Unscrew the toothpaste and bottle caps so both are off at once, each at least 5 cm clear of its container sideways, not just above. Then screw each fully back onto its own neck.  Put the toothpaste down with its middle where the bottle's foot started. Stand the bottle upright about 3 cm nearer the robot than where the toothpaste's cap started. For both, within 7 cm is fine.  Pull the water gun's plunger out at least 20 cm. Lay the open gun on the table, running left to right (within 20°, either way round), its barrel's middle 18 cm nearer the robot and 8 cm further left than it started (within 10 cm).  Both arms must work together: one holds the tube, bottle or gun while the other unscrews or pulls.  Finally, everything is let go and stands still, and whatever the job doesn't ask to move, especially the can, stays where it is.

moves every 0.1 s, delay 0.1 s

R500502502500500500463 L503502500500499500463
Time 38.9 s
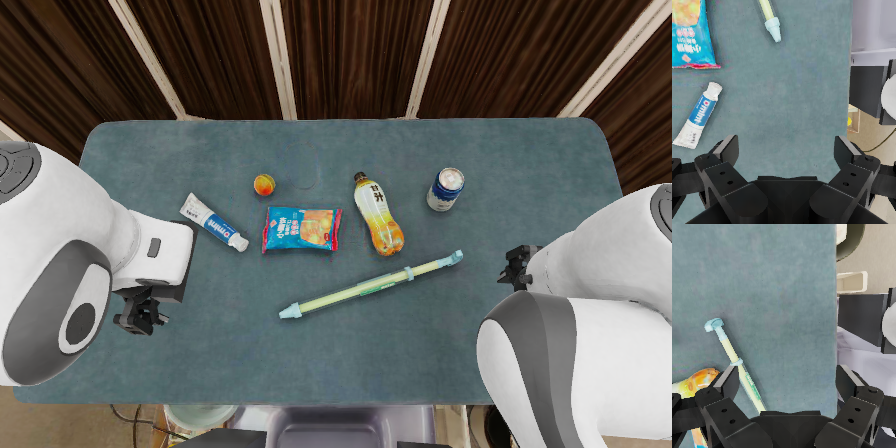C568 R562649274500600498493498400085e555561157 L436648281497600497494497400085e431561165

R499503503500499500463 L506504501500499500463
R499507507500498500466 L514509502500498500468
R498512511500497500475 L522514503500496500477
R497518516500495500484 L532521505500495499487
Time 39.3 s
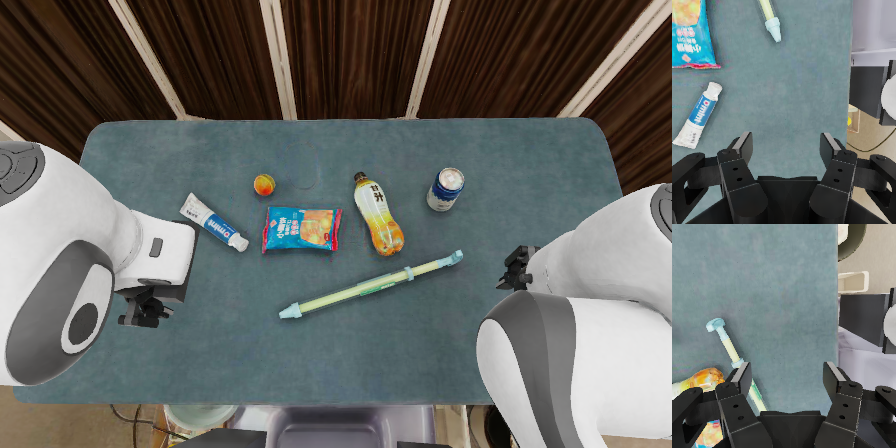C568 R563649275500600499493499400059e555561158 L437648282497600497495497400056e431561166

R495523520499494500493 L539526505500494499500
R494527524499493500500 L543529505500493499500
R493529526498492500500 L544530505500493499500
R493529528498491500500 L544530505500493498500
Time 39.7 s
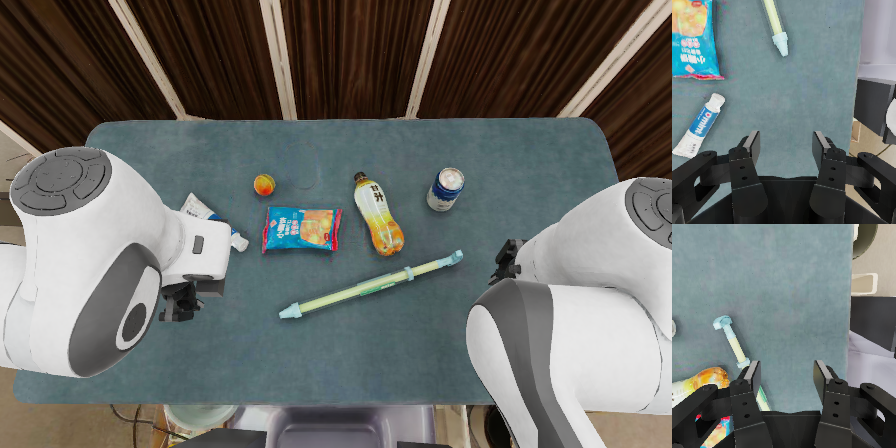C568 R562655280500600500497500400048e555559164 L447653284497600498500498400048e432559170

R493528529498491500500 L543530505501493498500
R493527530499491500500 L542530505500492498500
R493527531499491500500 L542530504500492498500
R493527531499491500500 L543530504500492498500
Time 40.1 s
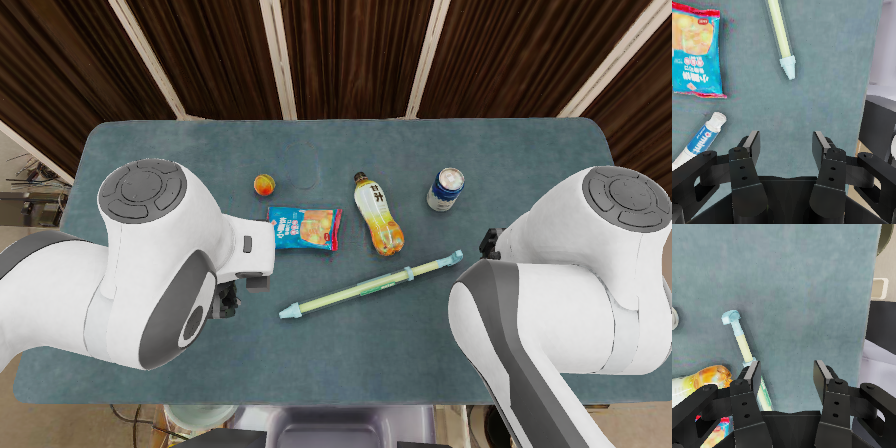C568 R560662287500600500505500400048e556555175 L459661286497600499506499400048e434557177

R494528530498491500500 L543530505500492498500
R494529530498491500500 L544530505500492498500
R494530530499492500500 L544529506500492498500
R494530530499492500500 L544529507499492498500
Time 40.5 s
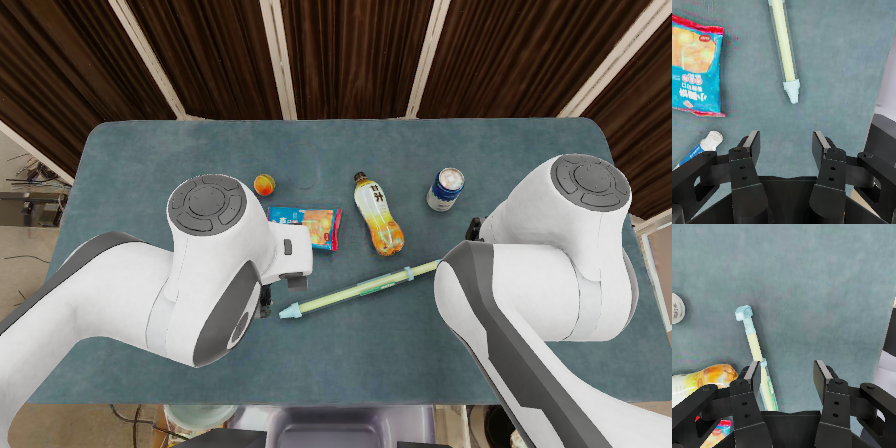C568 R559669295500600500512500401048e557554187 L470669287497600500513500401048e436555185

R494531529499491500500 L544529507499492498500
R494532528499491500500 L544530508499493498500
R494533527499491500500 L544531508499493498500
R495534525499492500500 L543533507499493498500
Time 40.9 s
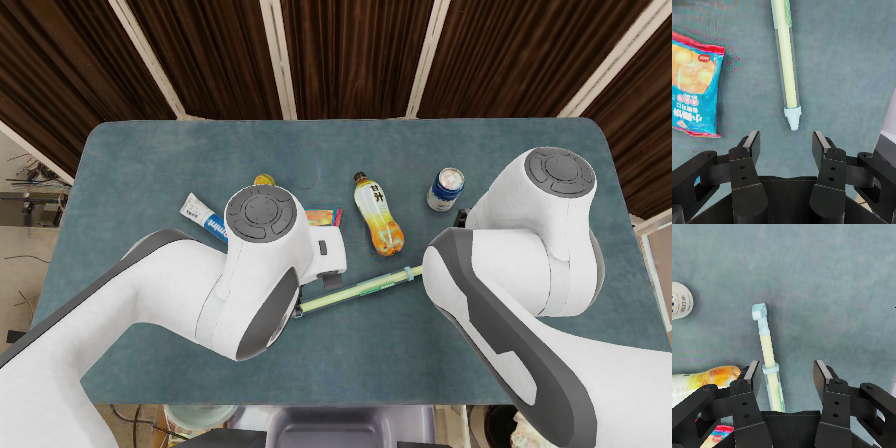C568 R557677302500600501519501402048e557554199 L481676289498600500519500402048e439554195

R495535523499492500500 L540534507499493498500
R496527517499494500500 L529526506500495499500
R496525514499494500500 L524526506500495500500
R497522512499494500500 L520524506500495500500
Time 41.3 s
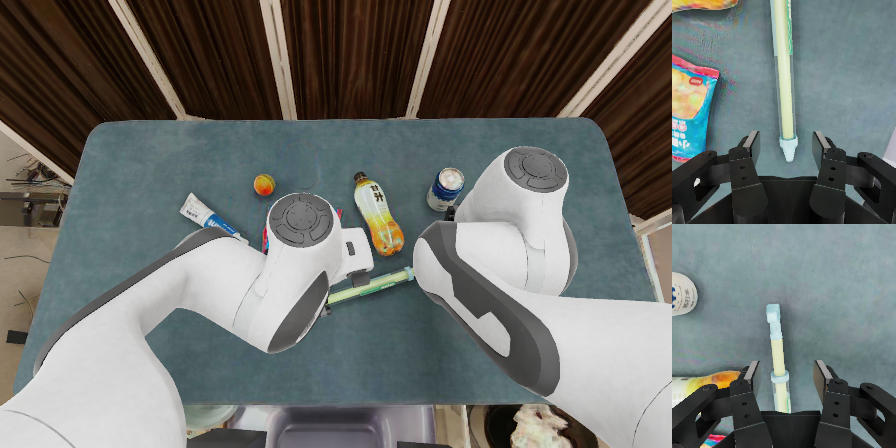C568 R556685307500600501524500403048e557555209 L491684290500600500525500403048e442554206

R497520510499495500500 L519524506500496500500
R497516508499496500500 L515519505
R497514507499496500500 L513518504500498500500
R497513506500497500500 L511516503
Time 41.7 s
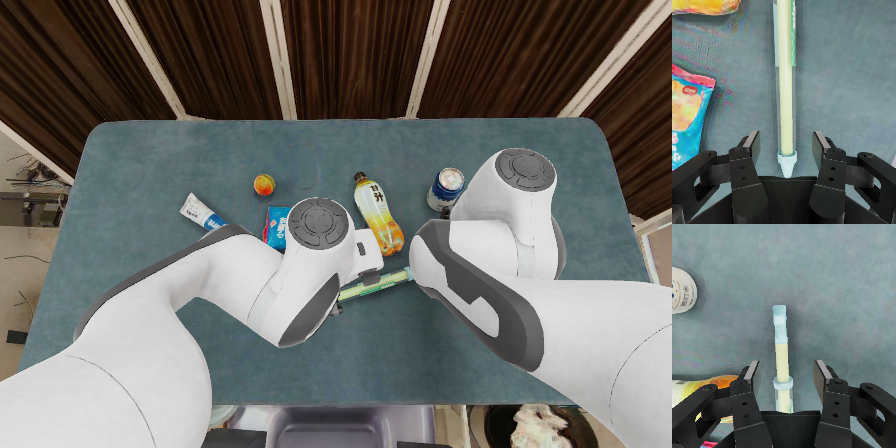C568 R556689309500600500527500404048e557557214 L495689291500600499528499404048e443556213

R497512505500497500500 L510515502501498500500
R497512504500497500500 L509514502
R497512504500497500500 L509514502
R497512504 L508513501500498500500
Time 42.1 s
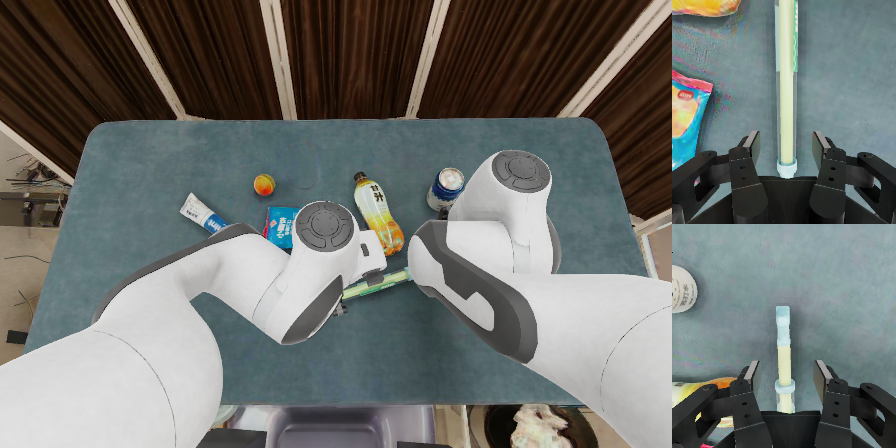C568 R556691310500600500529500404048e557557217 L496693292500600500530500405048e444556217

R497512503 L508513501
R497510503 L507512501
R497508502 L506509501
R497507502 L505507501
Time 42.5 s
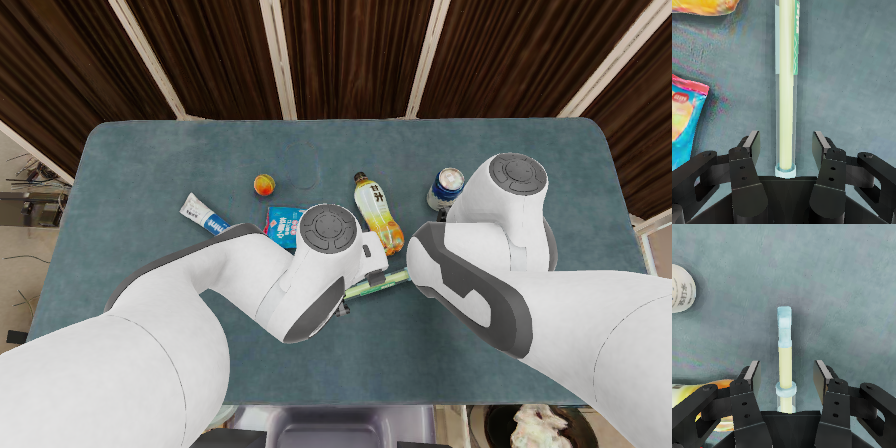C568 R556693310500600500529500404048e557558218 L497696292500600499531499405048e444557220

R498505502 L505505501
R498505502 L504503501
R498505502 L504503501
R498505502 L504503501
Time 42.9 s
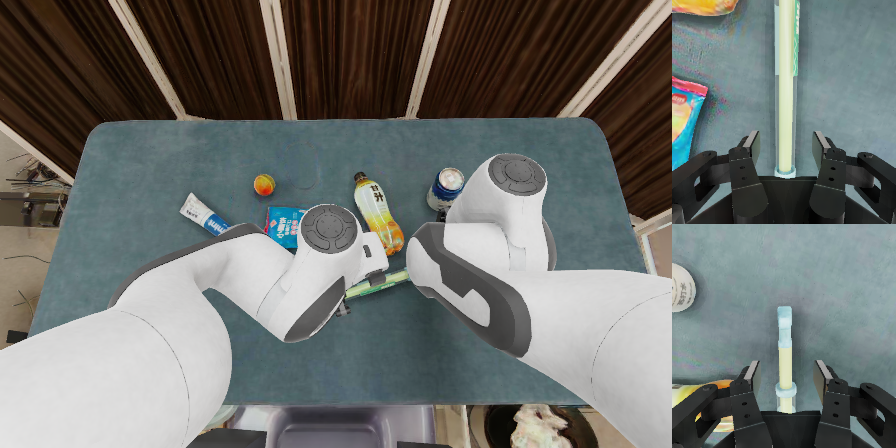C568 R556694310500600500530500404048e557558218 L497696292500600499531499405048e445557221

R498504502 L503503501
R499502502 L502503501
L501502501
hold
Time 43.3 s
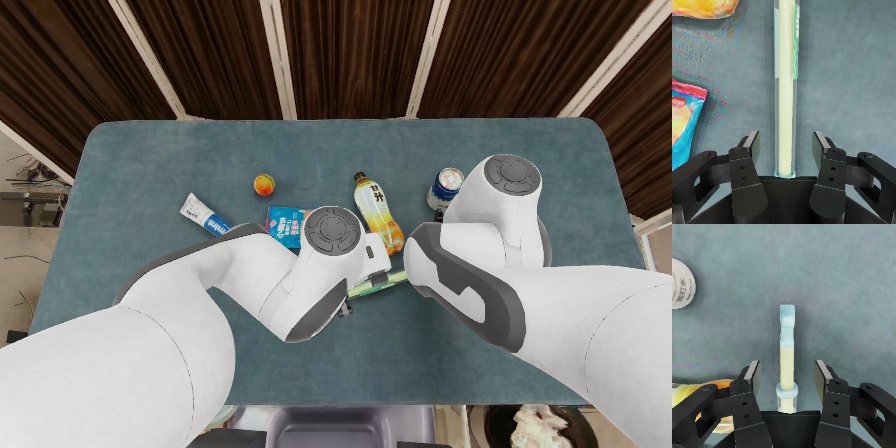C568 R555695311500600500531500405048e556558220 L498697292500600500531500405048e445558222

hold
hold
hold
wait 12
R499510498 L498510499
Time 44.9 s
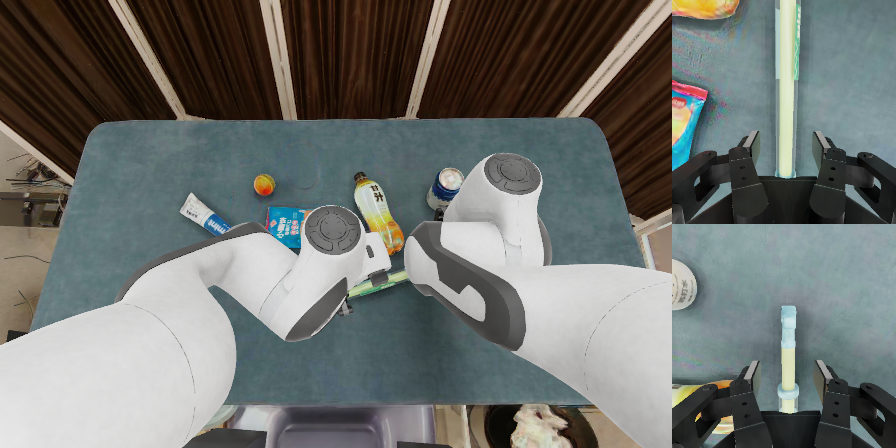C568 R555695311500600500531500405048e556559220 L498697292500600499531499405048e445558223

R498521498 L497521499
R497534498 L497534498
R497544498 L498544496
R497550499 L499550496
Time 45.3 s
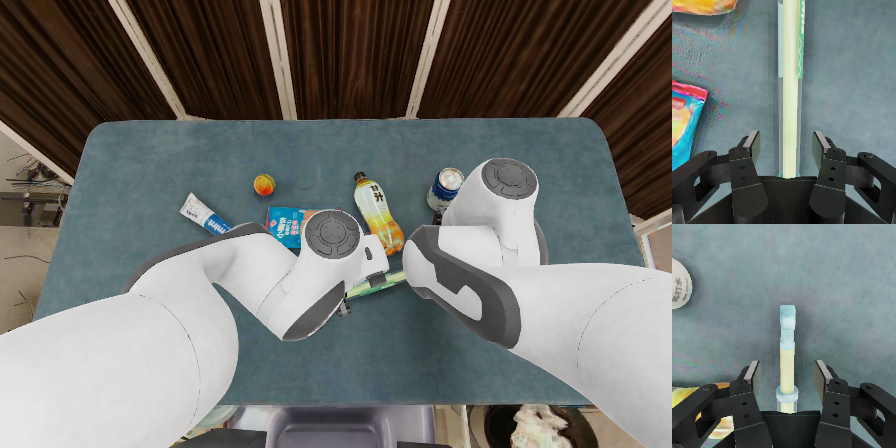C568 R555699310500600500531500405048e556560223 L497701293499600501530501405048e445559226

R498552500 L501551496
R499543502 L502542497
R499533503 L503531498
R499520504 L504518501
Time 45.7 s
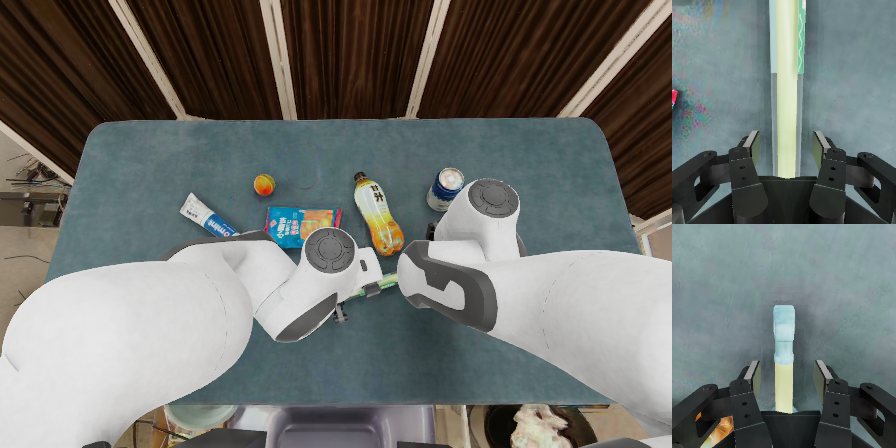C568 R555711309500600500531499405048e556564231 L496714291499600500530500405048e447564236

R499510506 L504508503
R499505507 L504503504
R499504507 L503501504
R499504506 L503502503
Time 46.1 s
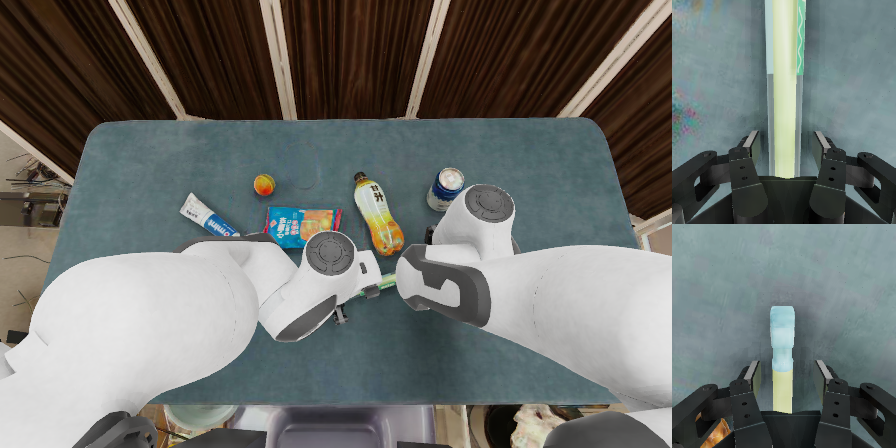C568 R555714309500600499531499405048e556565234 L497717291500600499530500405048e448566239

R499504505 L502502502
R499505504500500500460 L502503501500499500460
R499504503500500500460 L502502501500499500460
R499503502500500500460 L501502500500500500460
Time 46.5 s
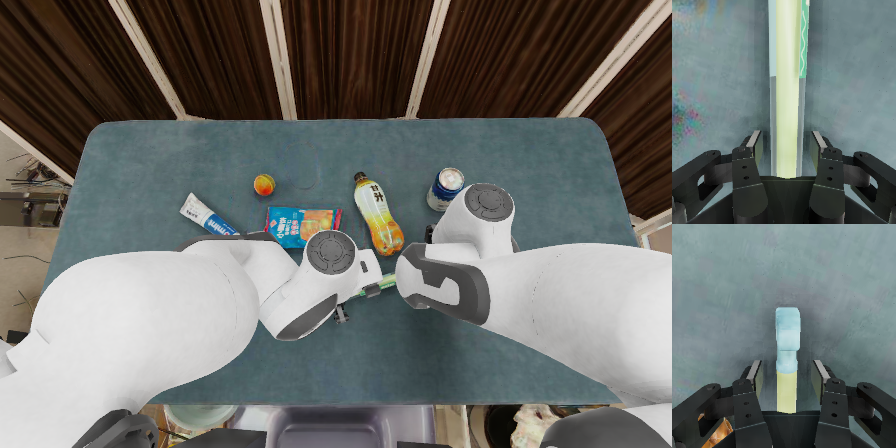C568 R555714310500600500531500405040e556565235 L497717292500600500531500405038e448566239

R499502501500500500465 L501501500500500500467
R499500500500500500474 L500501500500500500473
R499499500500500500482 L500501500500500500473
R499499500500500500483 L500501500500500500473
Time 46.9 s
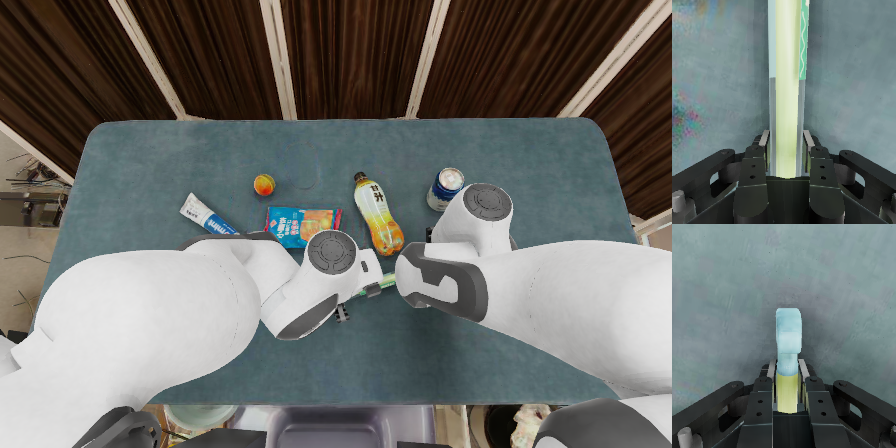C568 R555715311500600500531500405017e556566235 L497717292500600500532500405027e449566239

R499499500500500500483
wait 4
R499495499 L500496500
R499491499 L500492500
R500481499 L500483499
R500472499 L500473499
R500464498 L500464498
R500458496 L500458496
R500462493 L499460495
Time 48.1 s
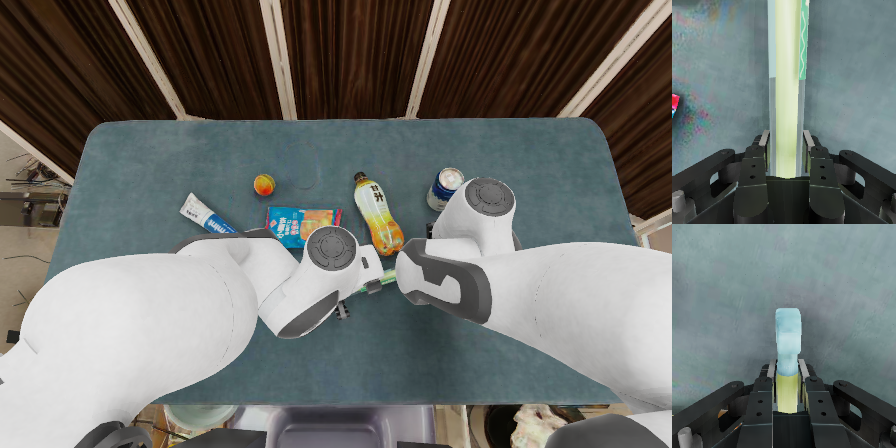C568 R555711312501600501532501405017e556564233 L498713293500600501532501405027e448564237

R499467492 L499465493
R499477490 L498475491
R499486489 L498484490
R498492488497501501490 L498489489
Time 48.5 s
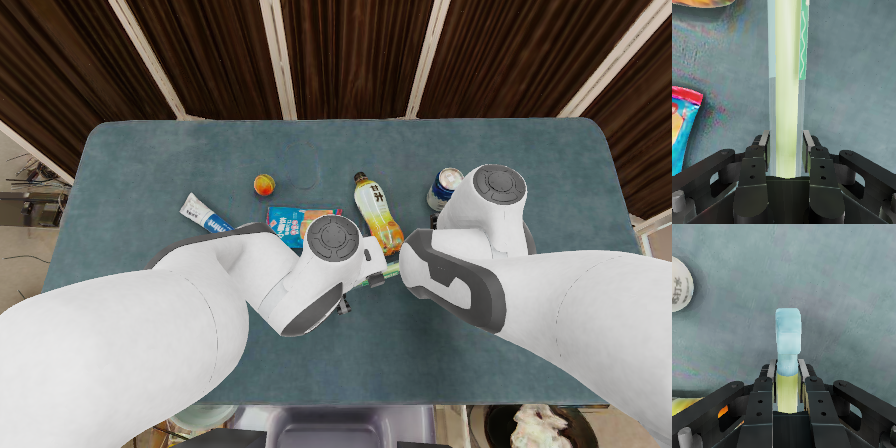C568 R555703313501600502532502405017e556562227 L498706295499600501532502405027e446561231

R498495487497501501490 L498492489
R498495488497501501490 L498492489
R498495488497501501490 L498492489
R498494490 L498492491
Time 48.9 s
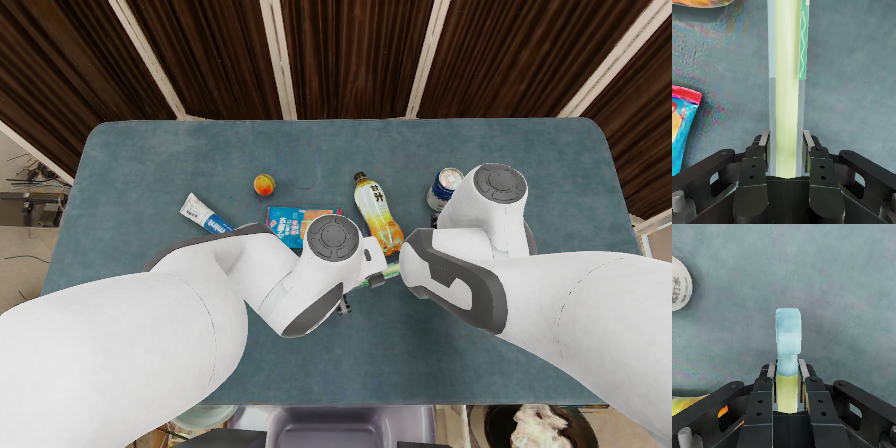C568 R555703313501600501532501405017e556561227 L498706294499600500532501405027e446561230

R498494493 L498492495
R498496496 L498494497
R499499498 L498497499
hold
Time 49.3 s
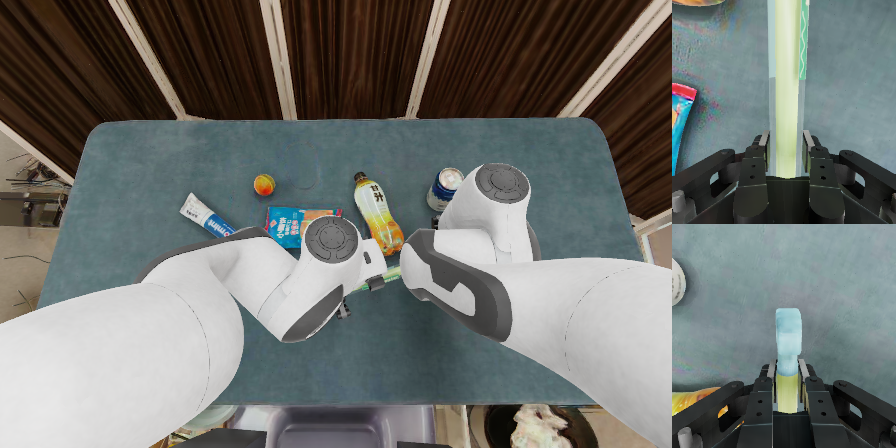C568 R555701310500600500531500405017e556560224 L497704292500600500532500405027e446560228

R500503500
R501503501 L501501501
R501502502 L501501502
R501502502 L501501502
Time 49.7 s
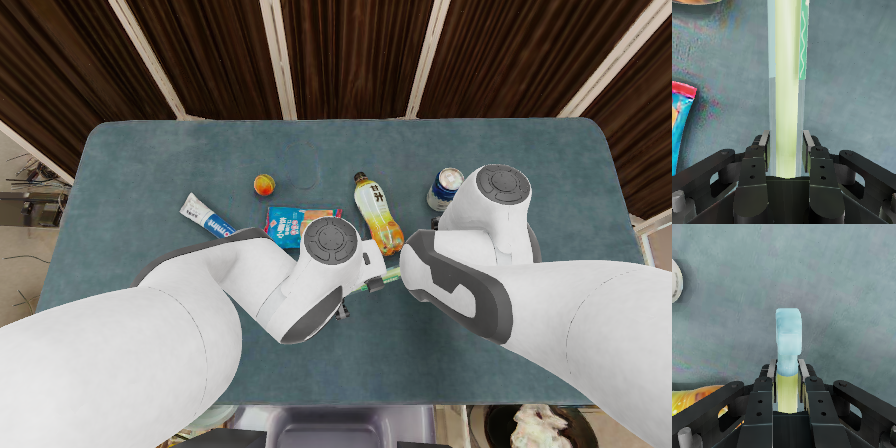C568 R554701310500600500531500405017e556560224 L497703291499600500531500405027e446560227

R501502502 L501501502
R501502502 L501501502
R501502502 L501501502
R501502502 L501501502
R501502502 L501501502
R501502502 L501501502
R501502503 L501501502
R501501503 L501501502
R501501503 L501501502
R501501503 L501501502
R501501502 L501501501
hold
R504500499 L500501499500501499490
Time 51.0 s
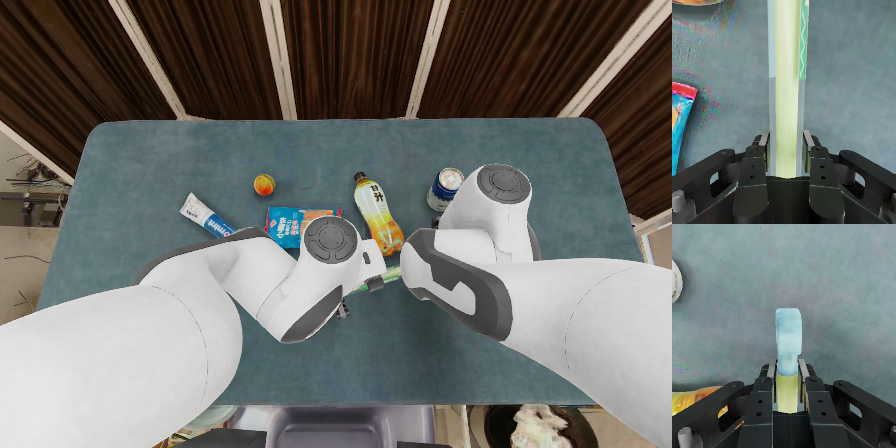C568 R555701310500600499531499405017e556560225 L497704292500600500531500405027e446560227

R507500497 L499500497
R515499491501502500490 L497500491500503500490
R523499485501503500490 L495500486500504500490
R532499477501505500490 L493500480500506500490
R537498470501506499490 L490500474501507500490
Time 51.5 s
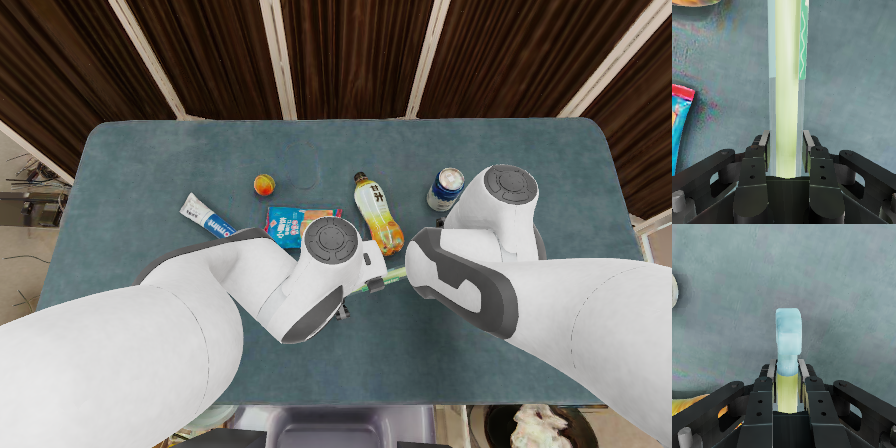C568 R558702309499600499529499404017e557560224 L497704291500600499530499405027e446560227

R540497465502507499490 L488499471501507500490
R539495463502507499490 L485497470502507500490
R538494461503507499490 L483496470502507500490
R537494461503507499490 L482496470502507500490
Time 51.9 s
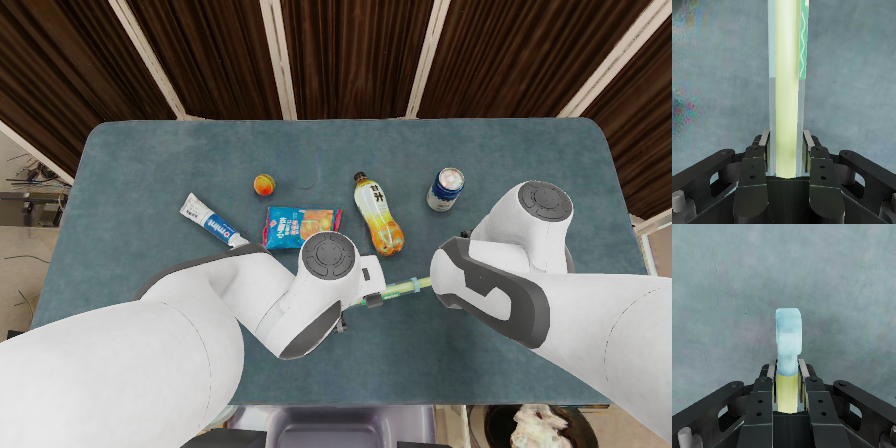C568 R570703302500600497523497403017e560559222 L497706285500600498524498403027e446559225

R536495459503507499490 L482497471502507501490
R535497459503506499490 L482498472502507501490
R534498459503506499490 L483499473503507501490
R533499458503506499490 L484500473503507501490
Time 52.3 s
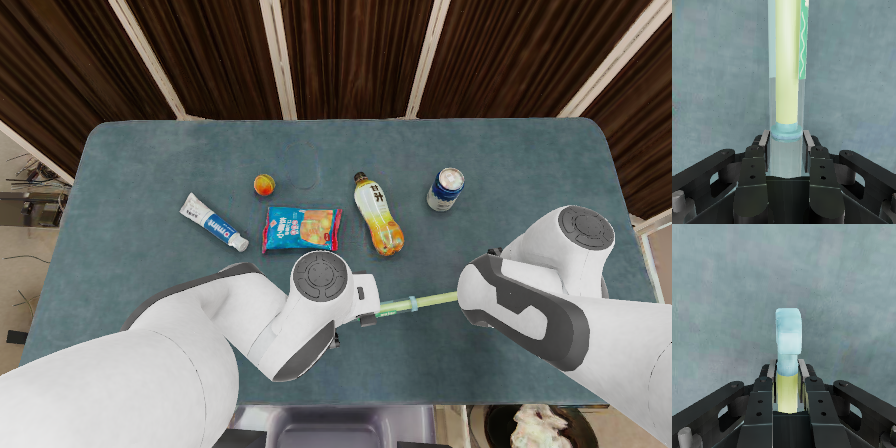C568 R581704292499600497516497401017e562558217 L495707278500600498517498401027e446558221

R531500458503506499490 L484501473502506500490
R530501457503506499490 L484502473502506500490
R529502457503505499490 L484503474502506500490
R529502457503505499490 L484504475502506501490
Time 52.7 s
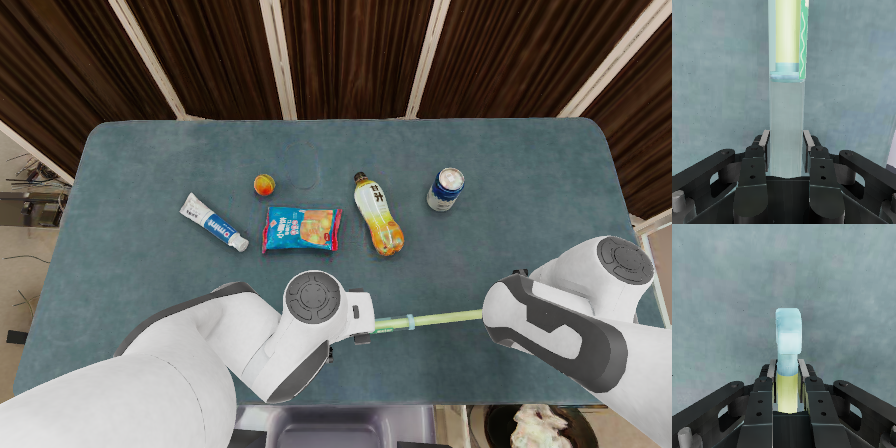C568 R591706282499600497510497401017e565557213 L493708272501600498511498401027e446557219

R528502457503505498490 L484505475502506501490
R525502459503505498490 L485505477502505501490
R517500468503503498490 L486502481502504501490
R513500473503502499490 L487503484502503501490
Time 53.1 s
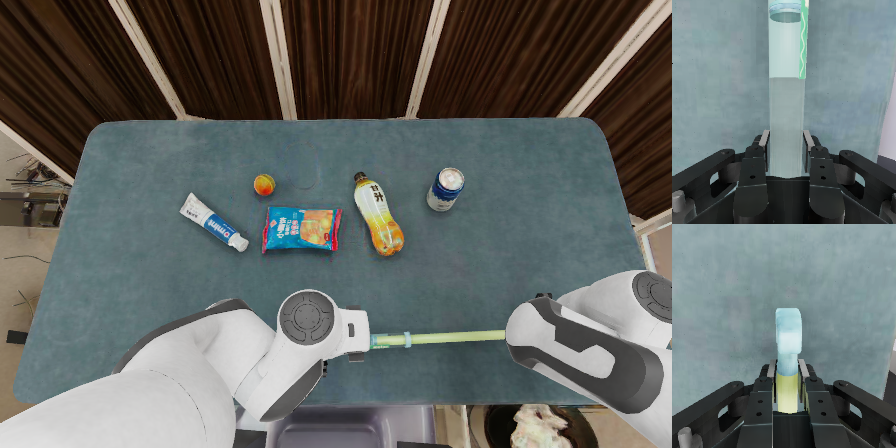C568 R600709271499600497504497400017e567556211 L491711266501600498505498400027e446557217

R510501476503502499490 L488503486502503501490
R510501478503502499490 L488504487502503501490
R506500482503501499490 L489503490502502501490
R504502485503501499490 L490505491502502501490
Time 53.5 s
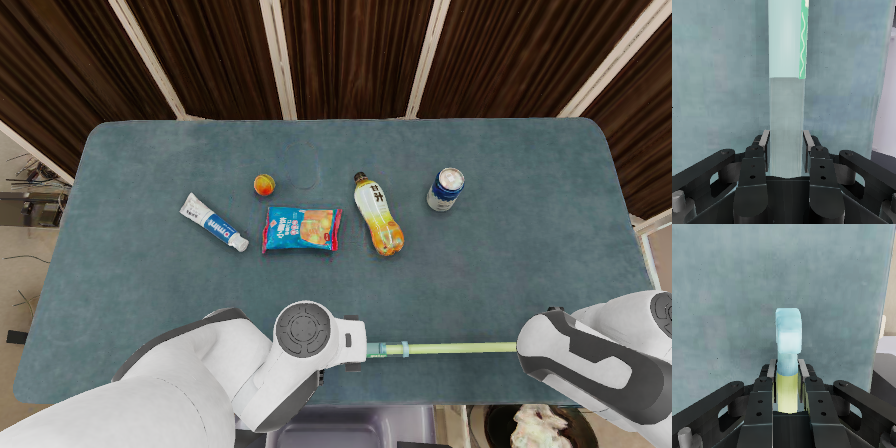C568 R605710265499600497502497400017e568556210 L490712263501600498503498400027e446557217

R502504487503501499490 L491506492
R502505488 L491508492
R501505490 L491508493
R501507492 L491510494
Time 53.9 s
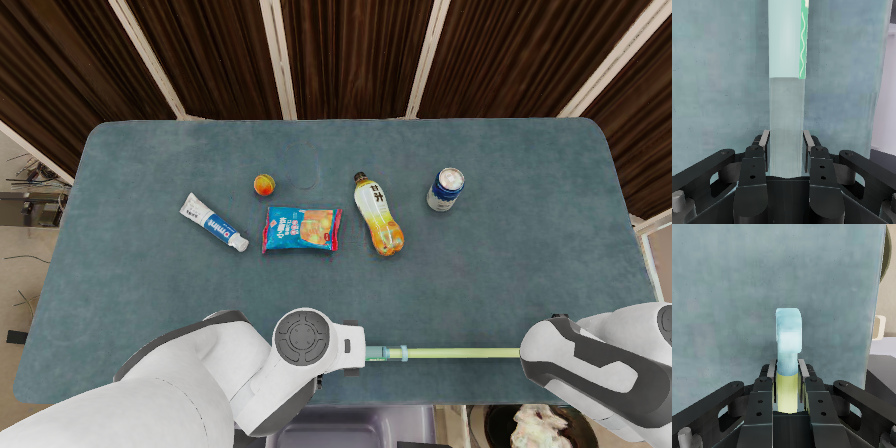C568 R606711263499600498501498400017e569557210 L489713262500600499501499400027e446557218

R500508493 L492511494
R499507494 L492510494
R498506495 L493510494
R497505496 L494509494
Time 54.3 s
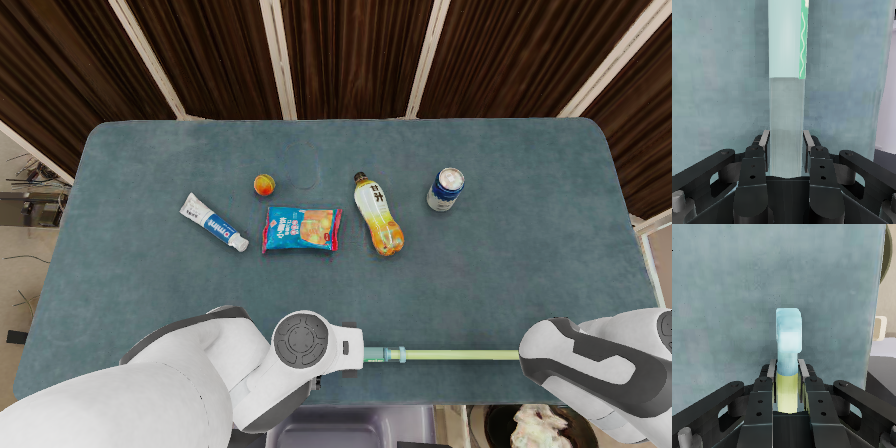C568 R607713262499600499500499400017e570557212 L489715262500600500501500400027e446558221

R497503497 L495507495
R496502498 L496506495
R496501498 L496504495
R496500499 L496503496
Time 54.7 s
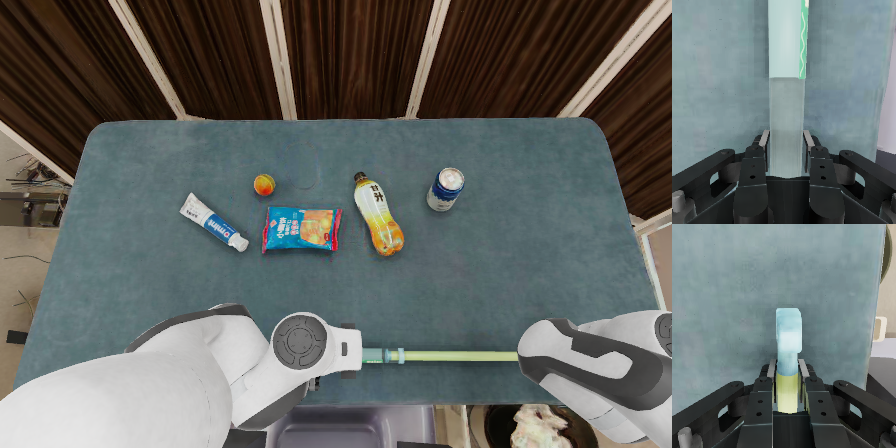C568 R607715261499600499500499400017e570558214 L488717261500600500501500400027e447558223

R496499499 L496503496
R496499499 L496503496
R496499499 L496503496
R496499498 L497502496
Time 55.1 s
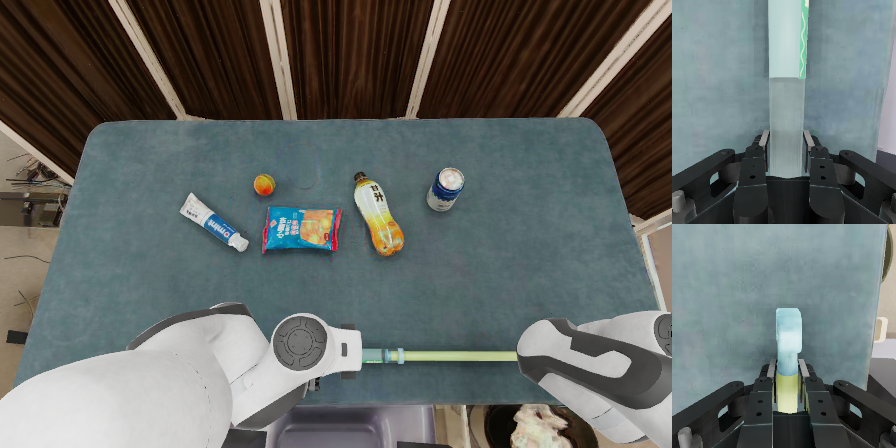C568 R607715261499600499500499400017e570558214 L488717261500600500501500400027e447559223

R496499499 L497501497
R497499499 L498500498
R498498500
R498498499
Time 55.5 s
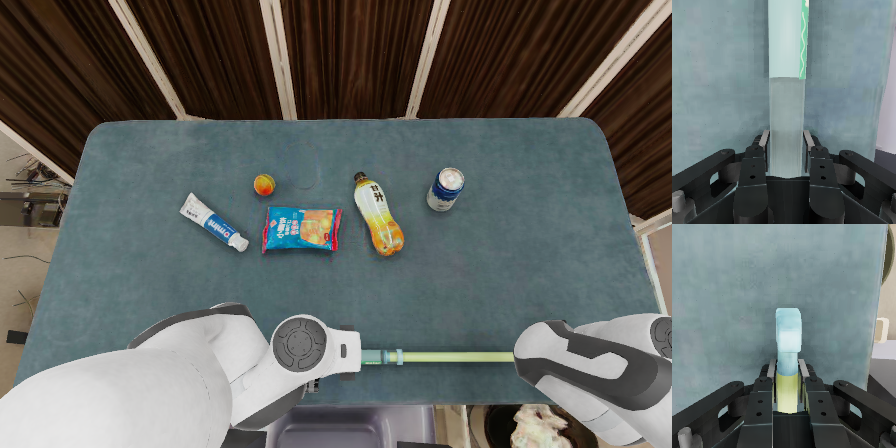C568 R607715261500600500500500400017e570558214 L488718261500600500501500400027e447559224

R498498499
R498498499
R499498499
hold
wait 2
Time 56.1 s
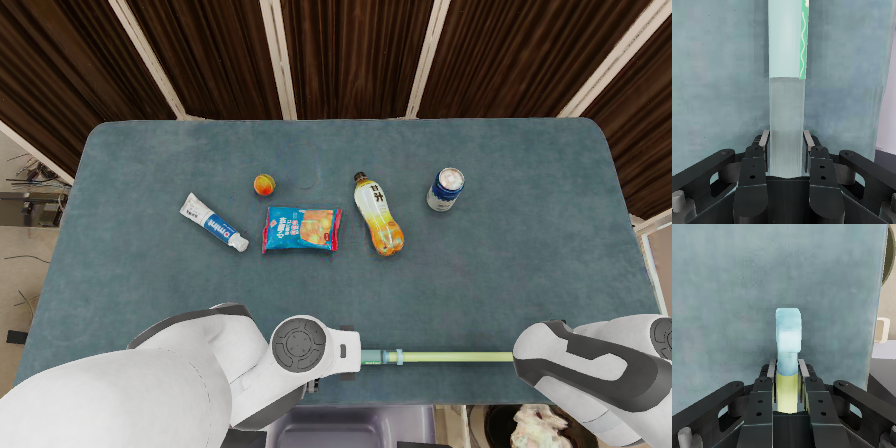C568 R606715261500600500501500400017e570558214 L487718261500600500501500400027e447559224

hold
hold
R500500499499500500531 L499500499500501500521
R500500500499500500531 L500500500500500500521
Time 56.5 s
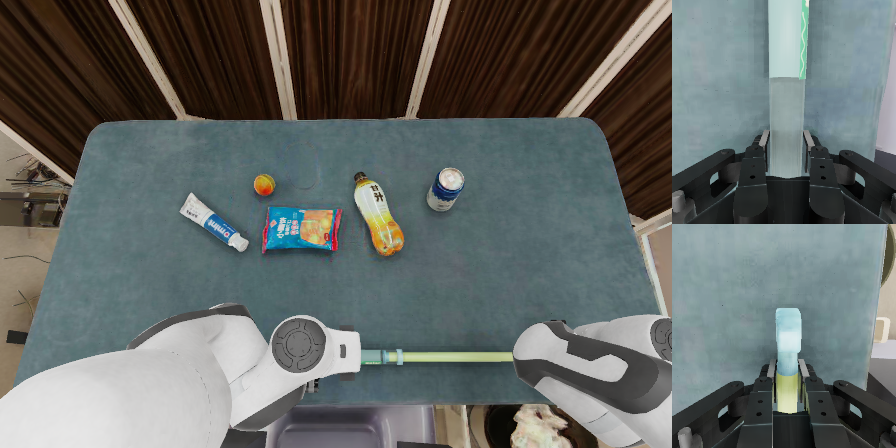C568 R606714261500600501501501400017e570557213 L487717261500600500501500400027e447559224

R500500500499500500530 L500499500500500500521
R501500500499500500522 L501499501500501500513
R501496501499501500514 L502495501
R501492501499501500505 L502491501
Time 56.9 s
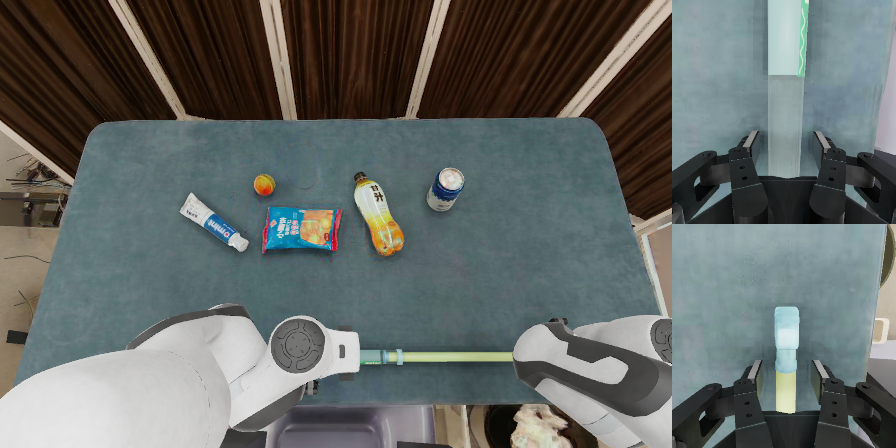C568 R606714261500600500502500400046e570557212 L487718260500600500502500400048e447559223

R500482502 L501483502
R499474503500502501500 L499475504501504500500
R497463506501502503500 L493465508501506501500
R494456508501503505500 L488459511502507502500
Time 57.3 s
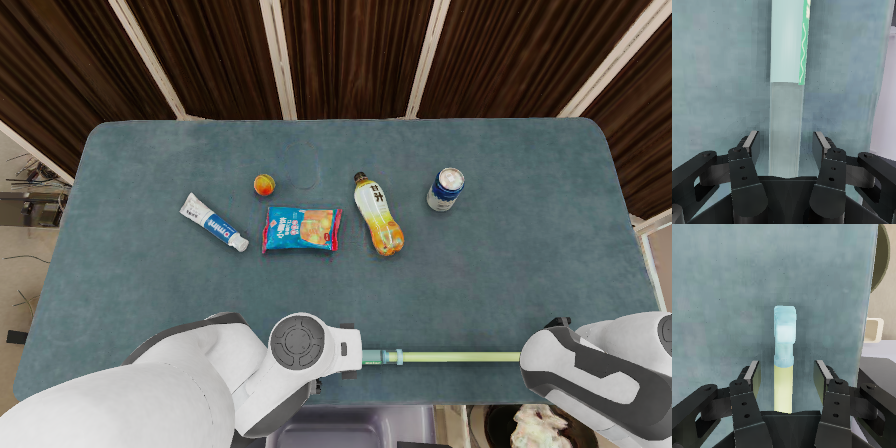C568 R606710261499600499502499400048e568556207 L489715261502600499504499400048e446558220

R490452512501503506506 L483457516502509502510
R488451515501503507506 L480459519502511502510
R483454519500503508500 L478464523501512501506
R479458522500504509500 L476468526500512500500
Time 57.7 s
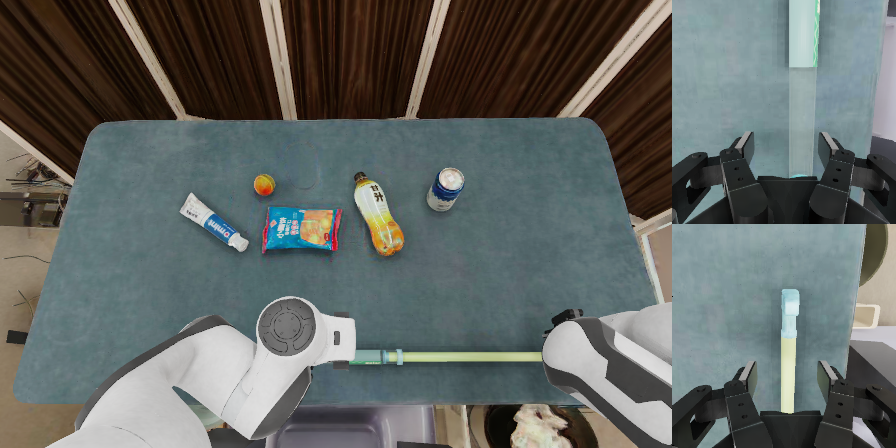C568 R603698263492600499502499400054e564554192 L484706266500600500498500400058e444555207

R474462527500504510500 L475473529499512500500
R471466529500504511500 L476476531499512500500
R470469531500504511500 L477479533499512500500
R469471533499504510500 L477480534498513500500
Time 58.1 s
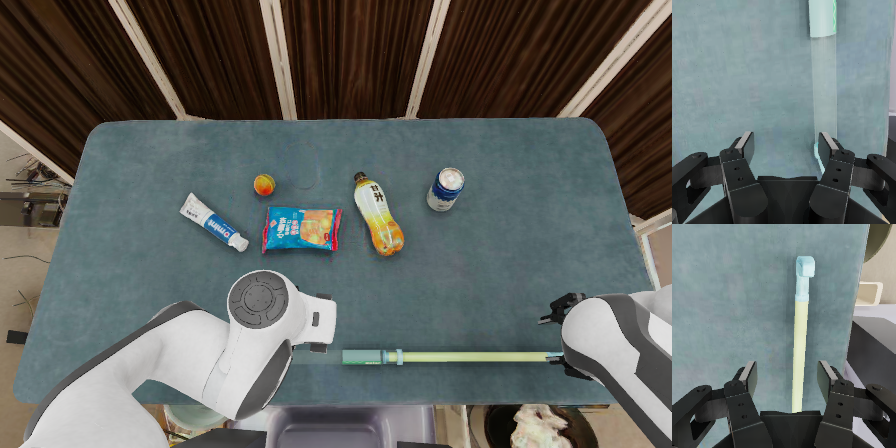C568 R595686268482598499501499400054e562554184 L476699274500600501490502400058e440554201

R469472534499504510500 L476482535498513501500
R468473535498504510500 L475482536498513501500
R467475535498504510500 L475484537498513501500
R467476536498504510500 L476486537498514500500
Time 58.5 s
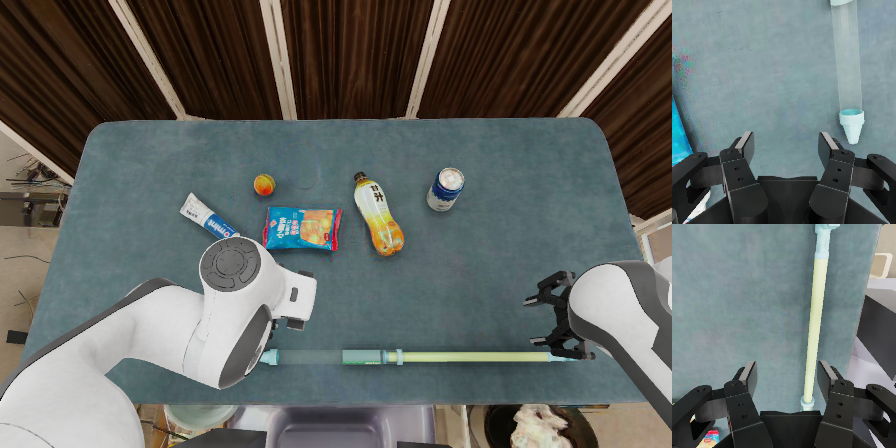C568 R585678275472596499500499400054e562554183 L468695284500600502482502402058e439554203

R466478536498504510500 L476489537498514500500
R467480537498504510500 L477491538497514500500
R467482538498504510500 L477493538497513501500
R467483539497504510500 L477493539497513501500
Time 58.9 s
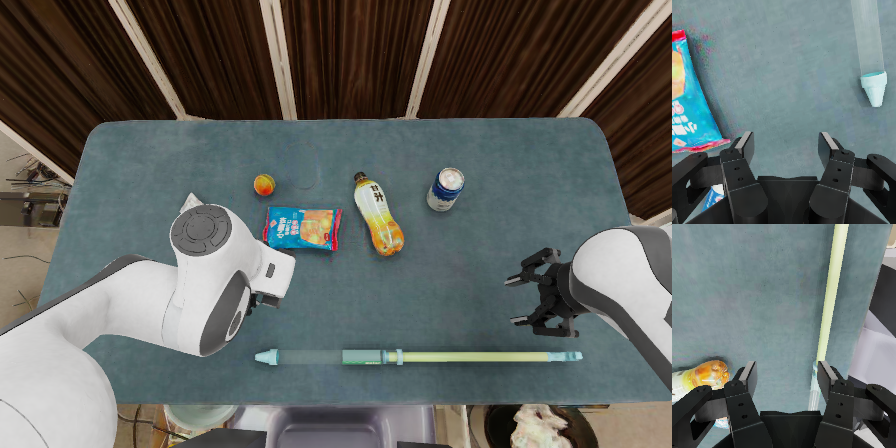C568 R574670283462592500499499400054e563554184 L460692294500600503473503404058e437554206

R466484540497504510500 L477494540497514501500
R466485541497504510500 L476495540497514500500
R466486541497504510500 L476496540497514500500
R465486541497504510500 L476497540497513500500
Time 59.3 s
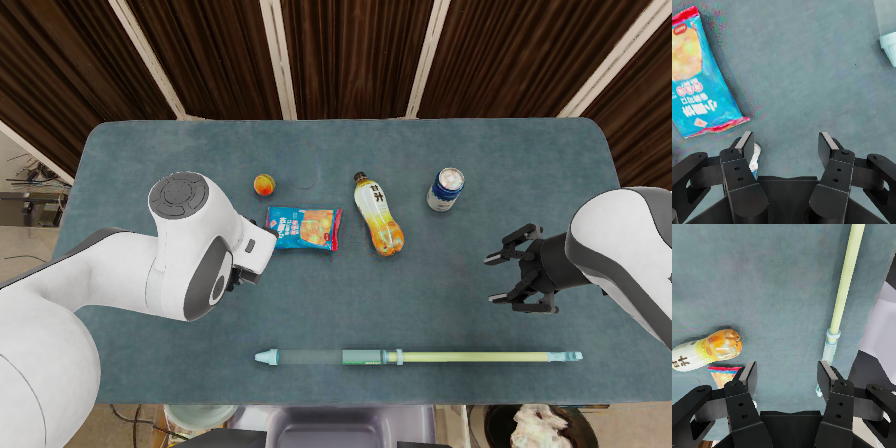C568 R564664291452588500497498400054e563554188 L452690304500600503465503406058e436555212

R465487541497503510500 L476498540497513500500
R465487541496503510500 L476498540497514500500
R465488542496503510500 L476501540497514500500
R465488542496504510500 L476503541497514500500
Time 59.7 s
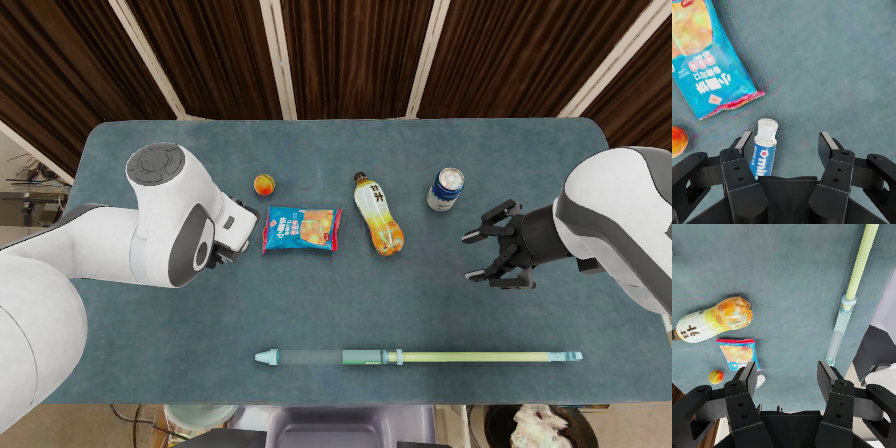C568 R553658299443582500496497400054e563554193 L444689314500600503457503410058e434556220

R475494534497503507500 L484503530497511500500
R477495532497503507500 L487506527497510500500
R478495530497503507500 L490507523497510500500
R478495530497503507500 L491507522497510500500
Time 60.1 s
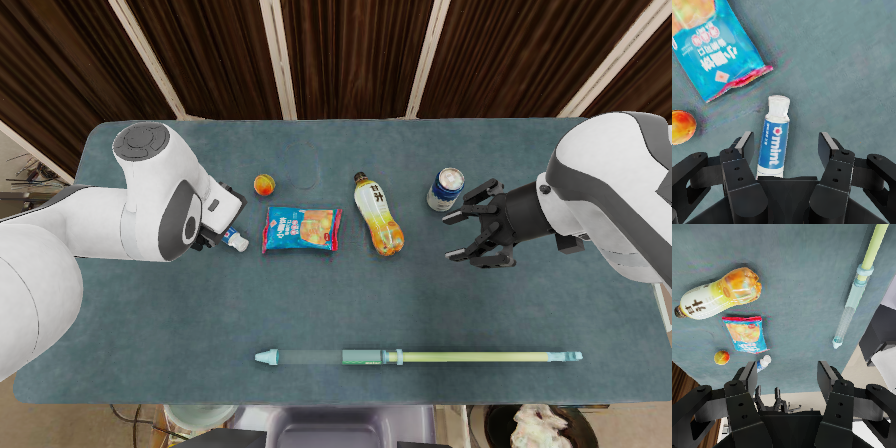C568 R545653305437578499496496400054e562554199 L437691323500600502451502413058e433558227

R483498526497503505500 L493505518497509500500
R485499524497503504500 L494505516498508500500
R486500523497503504500 L495505513498508500500
R487500522497503504500 L496504512498507500500
